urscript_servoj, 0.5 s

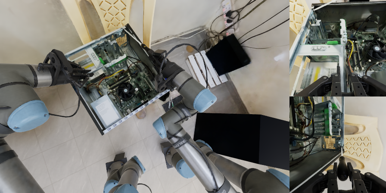R joints -66 -89 -108 -6 89 271, 653 -90 722, 84 38 -38, 35 14 93, 27. L joints -64 -101 -76 -95 52 93, 641 211 647, 25 -59 -77, -92 -39 1, 16. Camera 409 47 1180, 13 -14 -98, -20 -97 12
servoj([-1.1593, -1.5534, -1.8782, -0.1091, 1.5586, 4.7229]) # right
rq_move(177) # right
servoj([-1.1135, -1.7669, -1.3244, -1.6539, 0.8990, 1.6302]) # left
rq_move(207) # left

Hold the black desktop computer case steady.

servoj([-1.1592, -1.5385, -1.8873, -0.1179, 1.5631, 4.8020]) # right
rq_move(255) # right
rq_move(254) # left
